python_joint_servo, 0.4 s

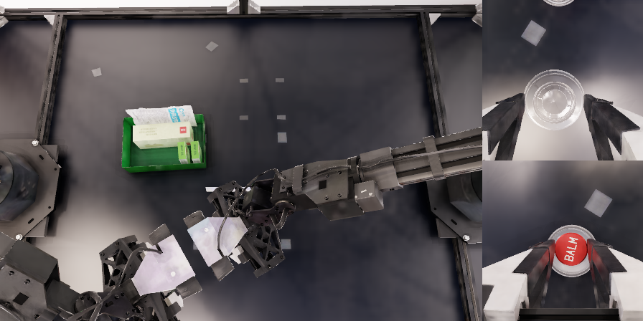R joints 6 20 15 28 29 -47, -104 32 54, -29 44 -85, 84 54 -1, 25. L joints -35 5 25 23 54 -80, -156 119 90, 18 -29 -94, -85 -53 0, 45. Camera -131 -4 693, 27 1 -96, 0 -100 -1
right.servo_j([0.105, 0.354, 0.265, 0.487, 0.510, -0.824])
right.gripper.move(0.025)
left.servo_j([-0.616, 0.094, 0.438, 0.402, 0.940, -1.399])
left.gripper.move(0.045)

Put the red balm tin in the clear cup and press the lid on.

right.servo_j([0.105, 0.356, 0.268, 0.490, 0.509, -0.830])
right.gripper.move(0.037)
left.gripper.move(0.041)
